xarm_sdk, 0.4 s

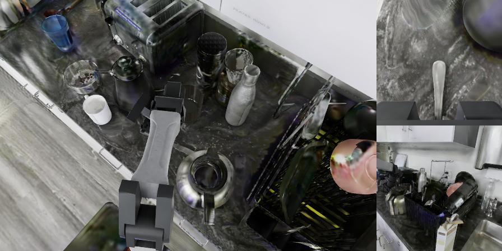R 354 262 13, -10 41 -90, 97 24 0, 12. Camera 152 5 782, 34 27 -90, 63 -78 1
arm.set_servo_cartesian([354.4, 262.4, 13.5, -179.9, -25.3, 103.7])
arm.set_gripper_position(134)

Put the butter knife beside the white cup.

arm.set_servo_cartesian([348.9, 269.5, 19.7, -179.1, -24.7, 112.1])
arm.set_gripper_position(0)
